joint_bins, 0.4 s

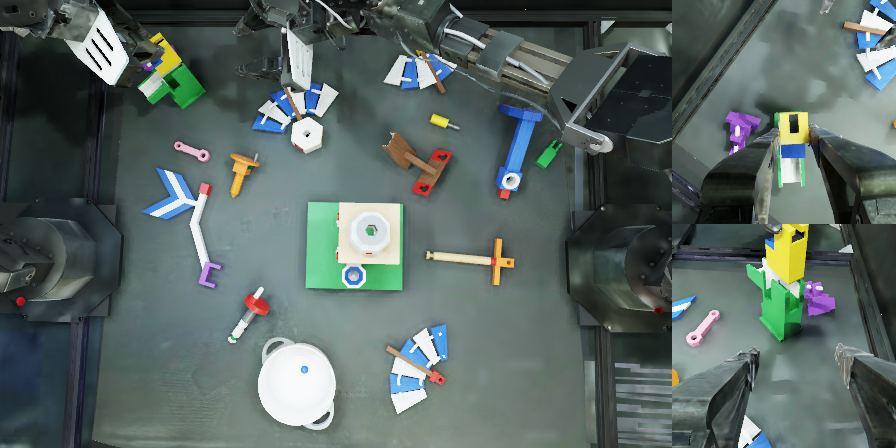R joints -38 44 -21 83 36 -101, 313 152 113, -3 92 -38, 100 5 4, 52. L joints 63 -14 35 -18 43 33, 299 268 154, 31 -39 -87, -78 -63 0, 20. Camera 2 -4 694, 9 2 -100, 1 -100 -2

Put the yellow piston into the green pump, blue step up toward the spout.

128 128 128 128 128 128 221 128 129 128 127 128 129 0
